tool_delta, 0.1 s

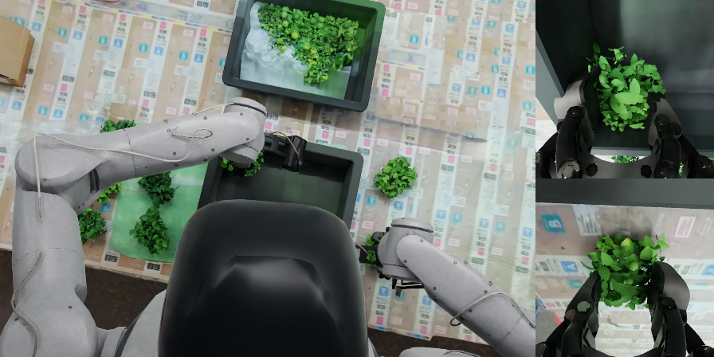R 243 1234 40, 0 100 0, 17 0 99, 48. L -47 1217 242, 0 100 0, -22 0 -98, 44. Camera 1276, 0 99 16, 100 0 0

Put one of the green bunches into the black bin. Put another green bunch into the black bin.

R500500500500500500457 L500500506500500500459
